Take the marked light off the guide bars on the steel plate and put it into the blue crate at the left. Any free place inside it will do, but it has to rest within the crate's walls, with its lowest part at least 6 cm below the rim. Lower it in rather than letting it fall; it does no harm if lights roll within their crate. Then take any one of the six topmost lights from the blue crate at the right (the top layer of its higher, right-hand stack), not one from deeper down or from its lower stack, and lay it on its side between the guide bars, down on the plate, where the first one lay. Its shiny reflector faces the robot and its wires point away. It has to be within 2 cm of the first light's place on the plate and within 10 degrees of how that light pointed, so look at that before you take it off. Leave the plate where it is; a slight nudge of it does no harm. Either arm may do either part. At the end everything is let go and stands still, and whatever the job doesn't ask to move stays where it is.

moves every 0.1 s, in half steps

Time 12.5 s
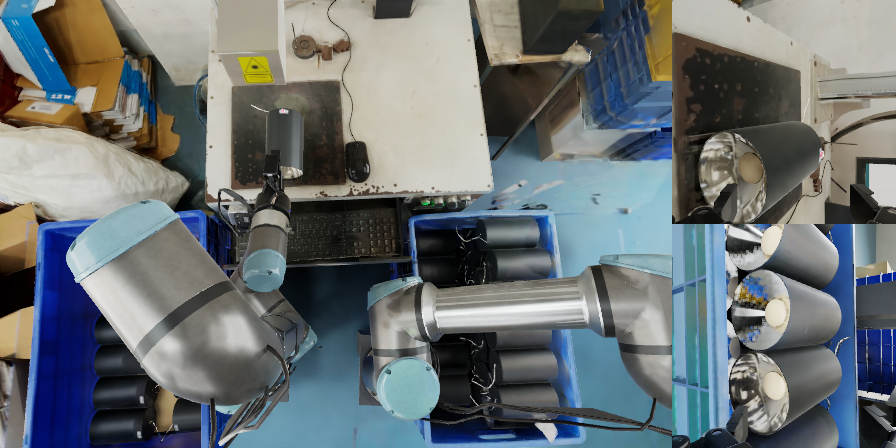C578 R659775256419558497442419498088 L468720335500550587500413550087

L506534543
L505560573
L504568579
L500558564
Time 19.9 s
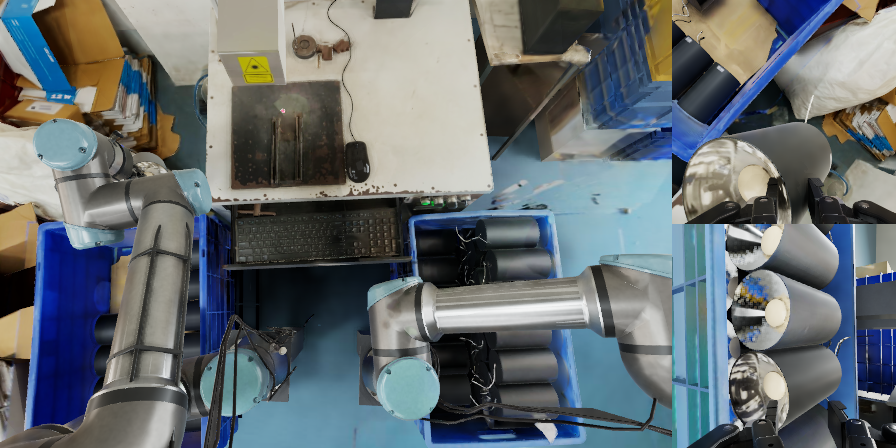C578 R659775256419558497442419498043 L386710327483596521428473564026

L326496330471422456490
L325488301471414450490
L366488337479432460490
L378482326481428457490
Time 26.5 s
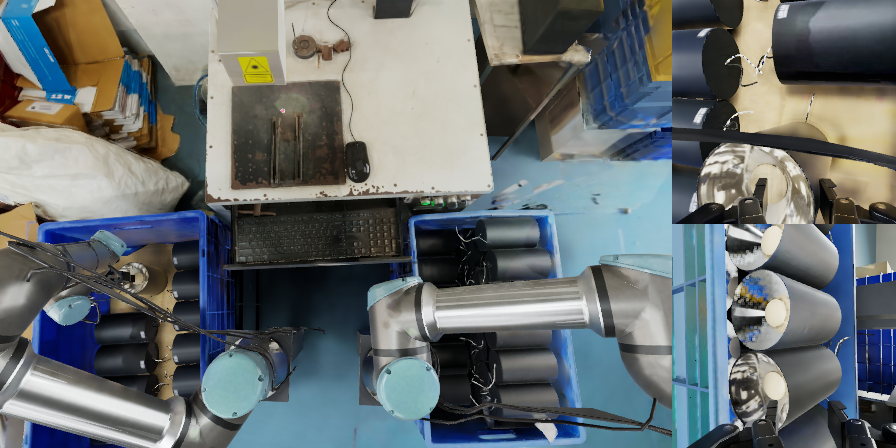C578 R659775256419558497442419498043 L341803273526596503404526489043

L488452499
L486410497
L486376497
L495350497
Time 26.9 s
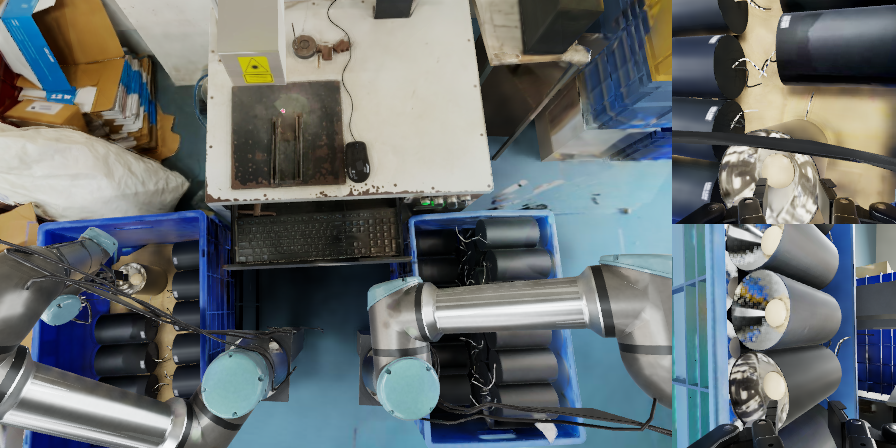C578 R659775256419558497442419498043 L340794273526596503404526489043

L503334497
L509326496
L511320496
L513318497500500500515
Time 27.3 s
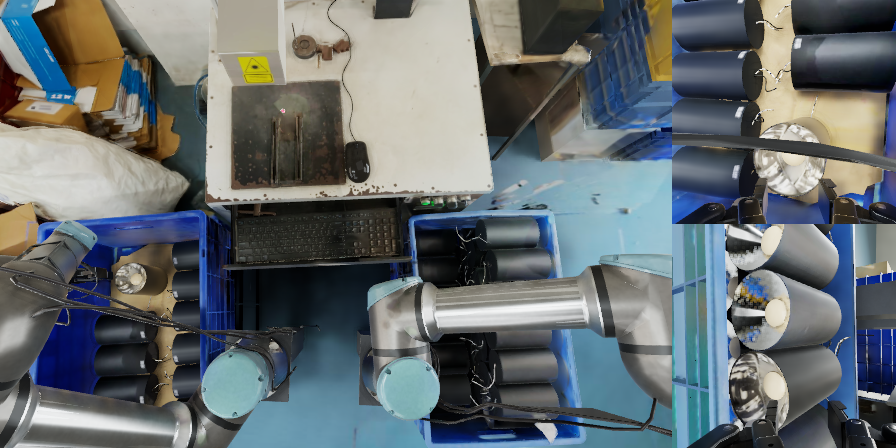C578 R659775256419558497442419498043 L340773273526597503404526489043

L511318498500500500515
L509320498500500500535
L506324499500500500534
L504350499500500500534
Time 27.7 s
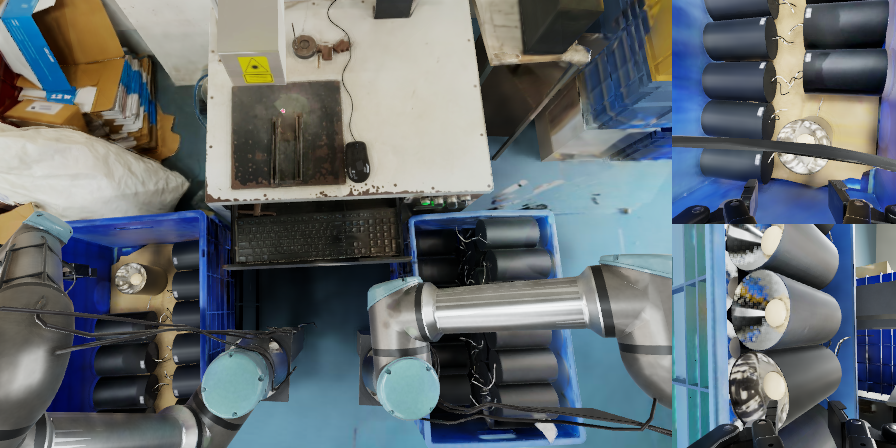C578 R659775256419558497442419498043 L341754273526597503404526489058

L502374499500500500529
L502414499500500500518
L500446498500500500509
L500472498
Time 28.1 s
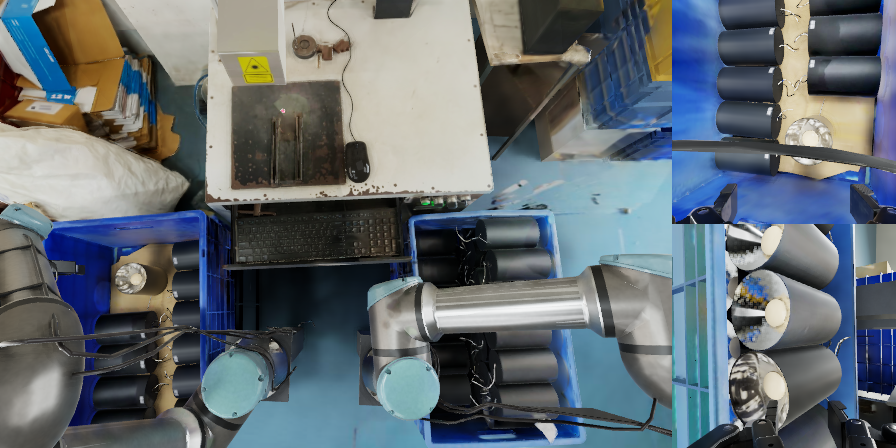C578 R659775256419558497442419498043 L341740273526597503404526489087

L500486500
L500494500
hold
hold
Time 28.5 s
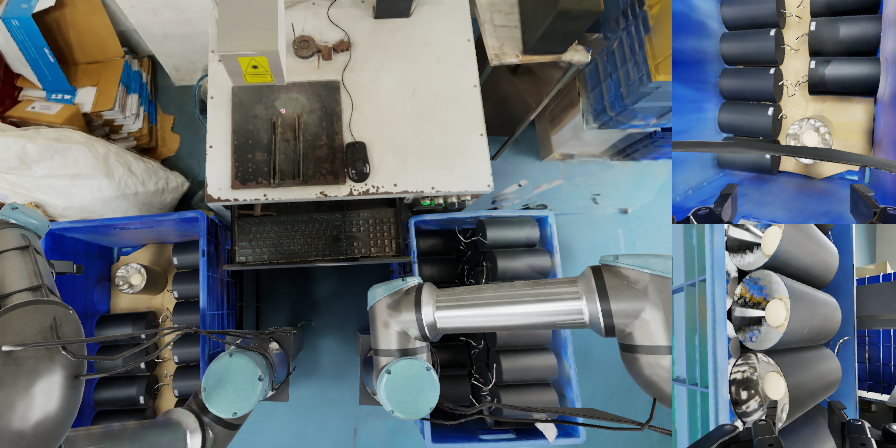C578 R659776256419558497442419498043 L341738273526597503404526489087

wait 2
R479516501
R434548503
R388576505500502500500
R376578504
R398562505
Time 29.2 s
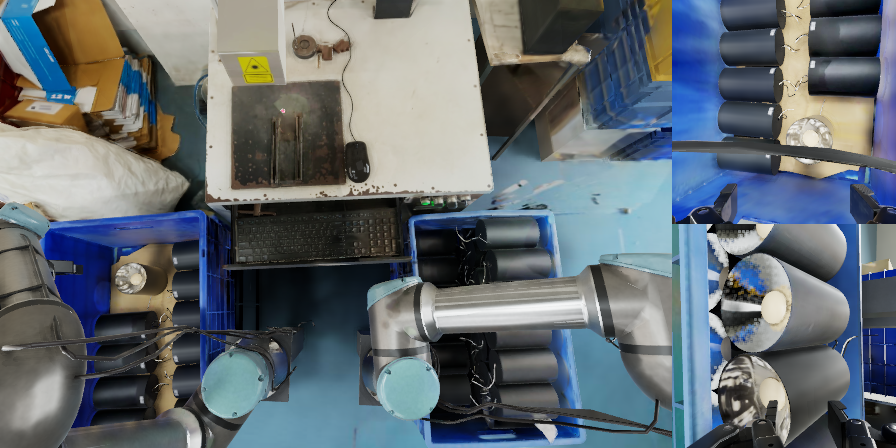C578 R651782256419558498442419498043 L341738273526597503404526489087

R430538502
R460520503
R481508502
R491504502
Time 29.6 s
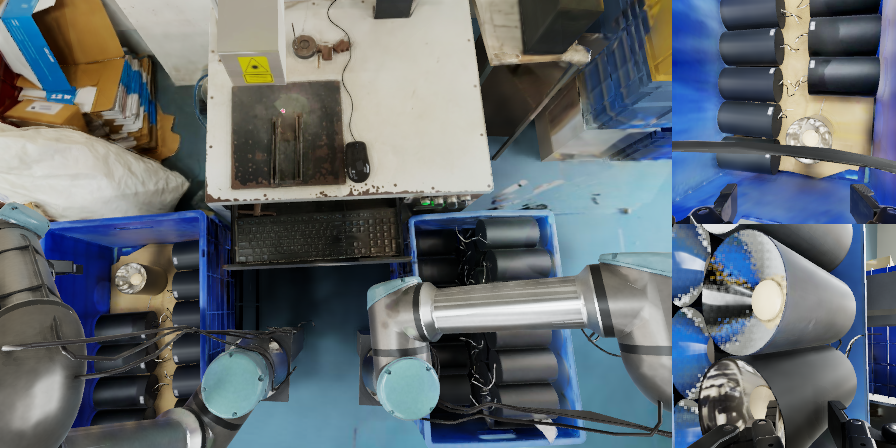C578 R642786256419558498442419498043 L341738273526597503404526489087

R496502501
hold
hold
R502498500500502500460
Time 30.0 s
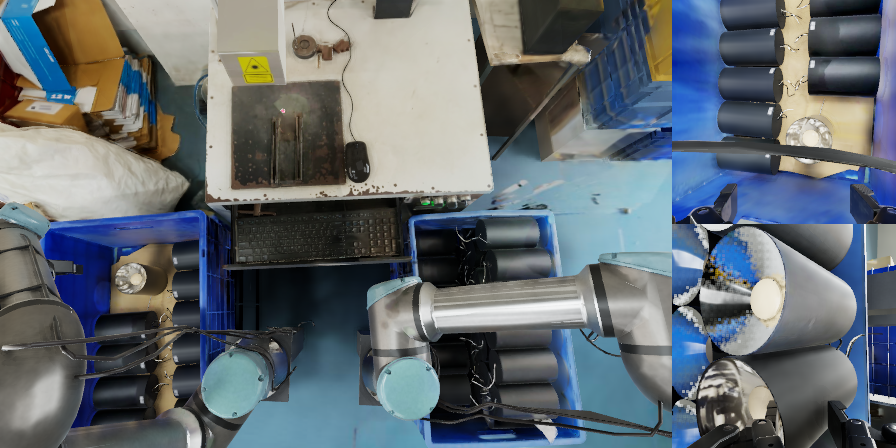C578 R642787256419558498442419498043 L341738273526597503404526489087

R502498500500502500460
R502498500500502500460
hold
R502500499500500498467
